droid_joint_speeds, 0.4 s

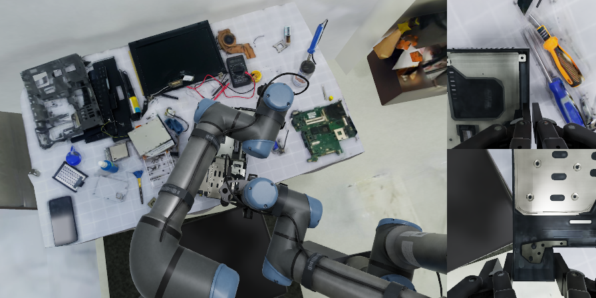R joints -30 -97 -123 -48 90 -12, 345 -57 83, 1 3 -100, 94 -33 0, 42. L joints -124 -136 -62 -72 92 -15, 570 -153 81, 1 3 -100, -33 -94 -3, 4. Camera 322 30 1111, 19 -4 -98, -19 -98 0

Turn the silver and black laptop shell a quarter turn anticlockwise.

[-0.37, 0.08, -0.08, -0.03, 0.03, -1.38, 0.98, 0.17, -0.09, 0.16, -0.10, -0.01, -0.85, 1.00]
